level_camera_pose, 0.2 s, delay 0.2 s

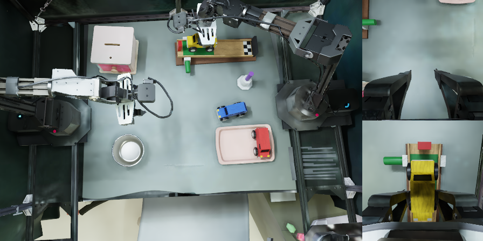R 78 904 471, -11 99 -1, -7 1 100, 36. L -127 836 201, 43 90 2, 6 -1 -100, 37. Camera 1029, 0 98 18, 100 0 0
R520726368489599499493501600036 L468709300543590502506499400037

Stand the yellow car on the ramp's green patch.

R519726368488599499493500600000 L468709300543590502506499400038
